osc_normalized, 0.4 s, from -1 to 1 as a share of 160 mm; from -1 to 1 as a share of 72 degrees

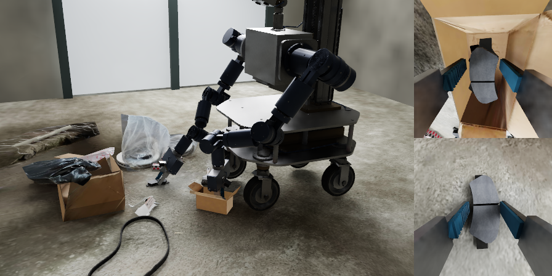R 487 -260 21, 59 -5 -81, -4 -100 3, 45. L 288 77 52, -8 -7 -99, 68 73 -11, 51. Camera 910 1612 944, -32 -88 -34, -94 34 0

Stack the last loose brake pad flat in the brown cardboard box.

[-0.013, 0.038, 0.160, 0.002, 0.001, 0.025, 1.00, 0.007, 0.006, 0.157, 0.002, 0.001, 0.001, -0.08]
